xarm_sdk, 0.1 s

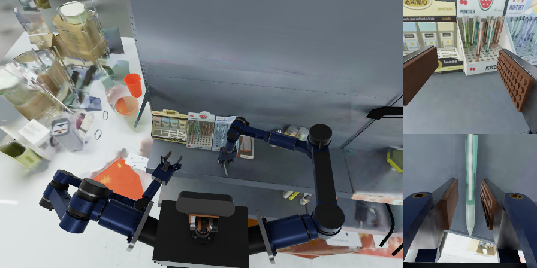R 410 -106 20, 0 2 -100, 28 -96 -2, 23. L 386 169 136, 92 -33 -21, -34 -94 0, 58. Camera -187 9 1272, 54 2 -84, 8 -100 2
right.set_servo_cartesian([410.4, -106.4, 20.0, -178.8, -0.3, 16.2])
right.set_gripper_position(259)
left.set_servo_cartesian([386.0, 169.4, 135.8, 179.8, -78.0, -19.8])
left.set_gripper_position(656)

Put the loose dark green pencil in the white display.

right.set_servo_cartesian([409.8, -107.5, 12.9, -178.9, -0.3, 16.3])
right.set_gripper_position(278)
left.set_servo_cartesian([386.1, 169.2, 135.5, 179.2, -78.0, -19.3])
left.set_gripper_position(673)
